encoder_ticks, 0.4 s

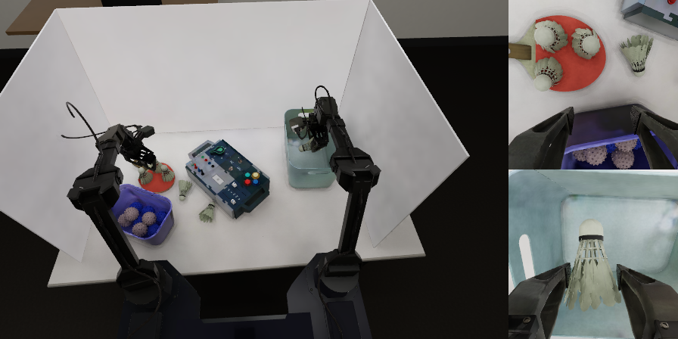R joints -2 26 -17 0 81 -93, 481 -295 207, -2 2 -100, 100 1 -2, 51. L joints 14 21 0 -10 70 45, 433 361 178, 0 -17 -99, -51 -85 14, 59. Camera -186 -22 1054, 55 -3 -83, -6 -100 0
2023,2340,1859,2053,2971,993,51,2209,2285,2051,1932,2849,2564,59

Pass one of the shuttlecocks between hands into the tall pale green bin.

2019,2344,1862,2043,2950,990,28,2231,2425,1892,2043,2846,2536,60
